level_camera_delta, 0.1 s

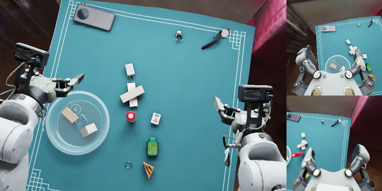R 261 683 107, 2 61 80, 100 0 -2, 121. L -224 656 187, 25 58 77, 95 -1 -31, 121. Camera 948, 0 99 16, 100 0 0

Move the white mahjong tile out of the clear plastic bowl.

L501508492496505503460
